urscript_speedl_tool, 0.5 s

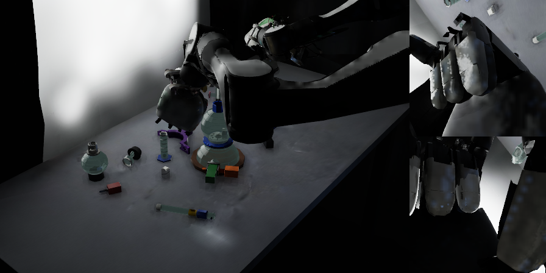R 187 589 1384, -11 96 25, 21 27 -94, 29, tips 43 101 69, 46 46 74, 27 74 5, 40 74 -9, 51 73 -27. L -50 507 1065, -47 3 88, -32 93 -20, 5, tips 36 -88 65, 34 -55 67, 12 -75 5, 24 -76 -10, 38 -77 -26. Camera 737, 0 51 86, 100 0 0

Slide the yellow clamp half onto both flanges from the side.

speedl(in_tool([-0.002, -0.007, -0.017, 0.37, 0.09, -0.38]), a=5) # right
rq_move(164) # right
set_thumb([0.000, 0.000, 0.000]) # right
set_index([0.000, 0.000, 0.000]) # right
set_middle([0.000, 0.000, 0.000]) # right
set_ring([0.000, 0.000, 0.000]) # right
set_little([0.000, 0.000, 0.000]) # right
speedl(in_tool([-0.013, 0.027, -0.035, -0.23, -0.11, -0.48]), a=5) # left
rq_move(255) # left
set_thumb([0.000, 0.000, 0.000]) # left
set_index([0.000, 0.000, 0.000]) # left
set_middle([0.000, 0.000, 0.000]) # left
set_ring([0.000, 0.000, 0.000]) # left
set_little([0.000, 0.000, 0.000]) # left
